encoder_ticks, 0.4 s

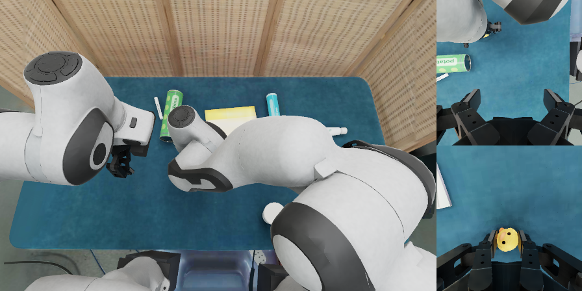R joints 22 30 20 -121 -19 148 102, 420 138 32, -1 0 -100, -100 2 1, 29. L joints 0 -40 0 -153 1 113 46, 331 254 300, -1 1 -100, -100 2 1, 85. Camera 153 22 871, 37 3 -93, 10 -99 1
2294,2391,2280,668,1828,3733,3206,29,2051,1599,2050,302,2055,3334,2571,85

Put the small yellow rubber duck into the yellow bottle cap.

2274,2348,2295,644,1851,3716,3184,0,2051,1599,2050,302,2055,3334,2571,85
